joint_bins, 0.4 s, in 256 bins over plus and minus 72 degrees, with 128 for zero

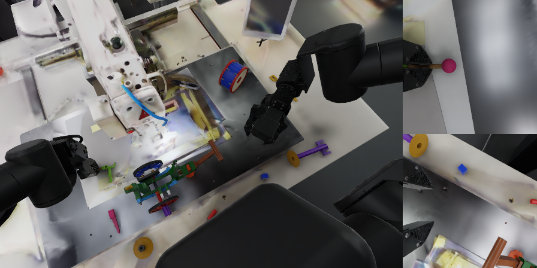R joints 12 -119 3 -138 -25 12 52, 290 -260 126, -8 14 -99, 87 49 0, 50. L joints -110 40 -134 -104 -146 -36 40, 472 249 17, 8 2 -100, 98 -19 8, 6. Camera 137 14 757, 35 -19 -92, -47 -88 0

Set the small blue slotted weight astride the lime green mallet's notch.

147 135 126 138 168 83 131 118 128 128 128 128 128 128 128 0
